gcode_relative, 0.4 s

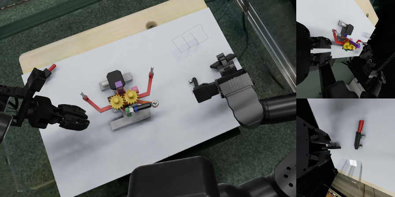R 404 -390 52, 52 -33 -79, 86 15 50, 28. L 378 142 165, -32 -72 -62, -86 -5 51, 14. Camera 131 40 1046, 25 -12 -96, -39 -92 1

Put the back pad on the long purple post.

T1 G91 G1 X3.3 Y-2.5 Z-6.4 A0.0 B0.0 C0.0 S26.2
T2 G91 G1 X0.0 Y0.0 Z0.0 A0.0 B0.0 C0.0 S15.6
